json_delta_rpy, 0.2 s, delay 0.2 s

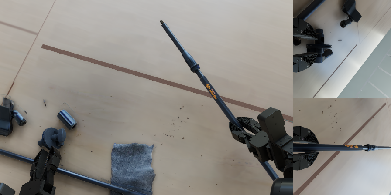R 444 -272 91, 47 47 -75, 71 -70 1, 20. L 243 263 54, 89 17 -43, 38 -79 49, 32. Camera 178 -55 1007, 30 7 -95, 22 -98 0

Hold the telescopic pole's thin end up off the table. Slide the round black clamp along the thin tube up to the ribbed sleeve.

{"right": {"grip": 0.00}, "left": {"position": {"x": 4.3, "y": -0.4, "z": -1.2}, "grip": 0.26}}
